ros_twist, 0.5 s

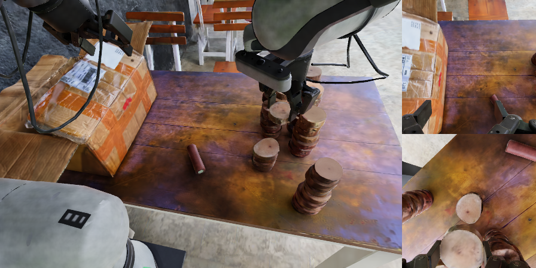R 382 -34 220, 1 -4 -100, 63 77 -3, 59. L 350 339 385, 47 -1 -88, 0 -100 2, 88. Camera -38 25 617, 61 23 -76, 22 -97 -11

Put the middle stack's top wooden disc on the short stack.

right_twist: {linear: {x: -0.010, y: 0.015, z: -0.109}, angular: {x: 0.01, y: -0.01, z: 0.00}}
right_gripper: {position: 0.018}
left_twist: {linear: {x: 0.000, y: 0.000, z: 0.000}, angular: {x: 0.00, y: 0.00, z: 0.00}}
left_gripper: {position: 0.088}
